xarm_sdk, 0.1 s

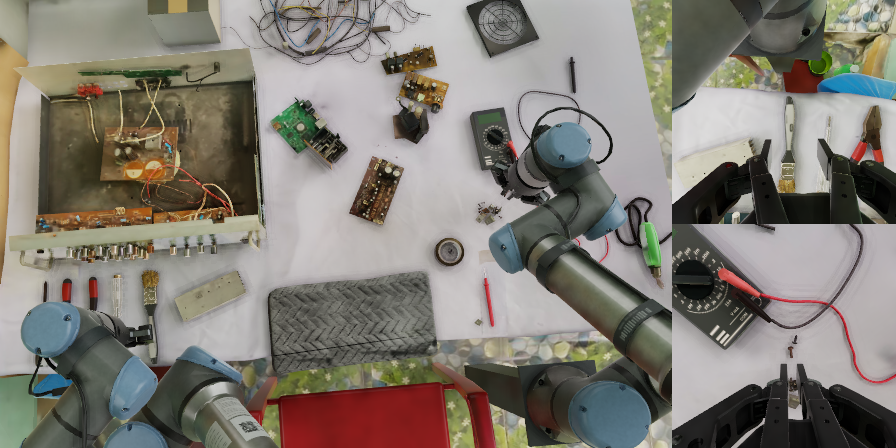R 445 -343 47, 0 0 -100, -67 -74 0, 11. L 195 440 131, -7 -1 -100, -8 100 0, 48. Camera 171 52 1222, 20 -2 -98, -8 -100 0
right.set_servo_cartesian([445.3, -342.8, 46.5, -179.9, -0.1, -42.2])
right.set_gripper_position(108)
left.set_servo_cartesian([195.0, 439.6, 131.1, -179.9, -4.2, -175.3])
left.set_gripper_position(469)

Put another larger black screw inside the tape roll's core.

right.set_servo_cartesian([448.3, -345.7, 38.5, -179.9, 0.0, -43.2])
right.set_gripper_position(182)
left.set_servo_cartesian([194.8, 439.6, 131.2, -179.9, -4.2, -175.3])
left.set_gripper_position(467)
